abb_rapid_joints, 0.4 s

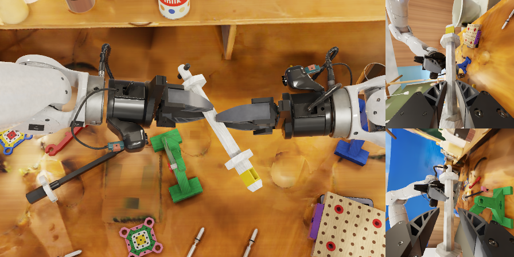R joints 40 -36 -71 -116 145 19 43, 335 -26 271, 6 98 -18, 25 -19 -95, 40. L joints 136 54 -104 -111 17 -30 48, 361 8 273, 1 -97 -26, 1 26 -97, 21. Camera 94 39 784, 42 -1 -91, -4 -100 0
T_ROB_R: MoveAbsJ [40.2,-36.0,-70.7,-116.2,145.3,19.3,43.4], vmax, fine, tool0;
T_ROB_R: g_MoveTo 40.3;
T_ROB_L: MoveAbsJ [135.9,54.3,-103.6,-110.7,16.6,-30.2,48.2], vmax, fine, tool0;
T_ROB_L: g_MoveTo 21.3;

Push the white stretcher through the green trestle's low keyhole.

T_ROB_R: MoveAbsJ [38.7,-37.4,-69.5,-116.2,146.3,18.0,43.0], vmax, fine, tool0;
T_ROB_R: g_MoveTo 39.8;
T_ROB_L: g_MoveTo 0.0;
